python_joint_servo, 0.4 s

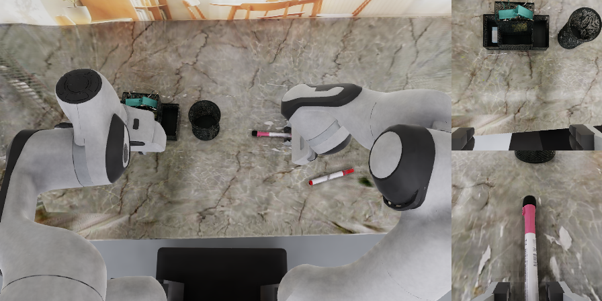R joints -34 35 33 -135 34 159 -83, 482 -180 15, 1 50 -87, 100 -1 0, 28. L joints 13 -38 -13 -159 -9 121 52, 329 222 292, -2 0 -100, 0 -100 0, 75. Camera 48 -7 1126, 32 1 -95, 3 -100 0
right.servo_j([-0.601, 0.612, 0.568, -2.349, 0.591, 2.772, -1.450])
right.gripper.move(0.028)
left.servo_j([0.219, -0.659, -0.220, -2.783, -0.153, 2.117, 0.914])
left.gripper.move(0.075)

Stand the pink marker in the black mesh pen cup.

right.servo_j([-0.599, 0.620, 0.565, -2.342, 0.591, 2.770, -1.454])
right.gripper.move(0.022)
left.gripper.move(0.078)
